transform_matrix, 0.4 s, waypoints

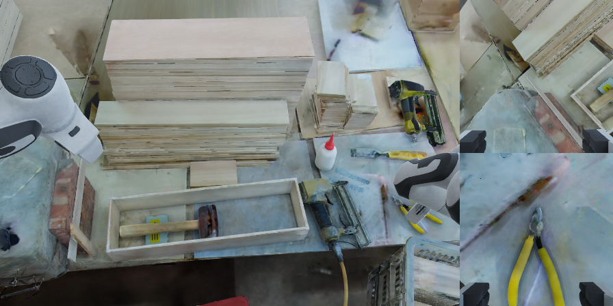R 585 -562 83, -1 0 -100, 78 -63 0, 73. L 448 353 430, 28 31 -91, -39 -83 -40, 77. Camera 44 -76 1059, 54 9 -84, 16 -99 0
right matrix: 0.627 0.779 -0.006 0.585 0.779 -0.628 0.000 -0.562 -0.004 -0.004 -1.000 0.083; gripper: 0.073
left matrix: 0.879 -0.389 0.277 0.448 -0.465 -0.830 0.308 0.353 0.110 -0.400 -0.910 0.430; gripper: 0.077

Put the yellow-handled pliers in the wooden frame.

right matrix: 0.633 0.774 -0.003 0.589 0.774 -0.633 -0.002 -0.555 -0.003 -0.001 -1.000 0.024; gripper: 0.074
left matrix: 0.879 -0.390 0.276 0.448 -0.465 -0.830 0.309 0.353 0.109 -0.400 -0.910 0.429; gripper: 0.078
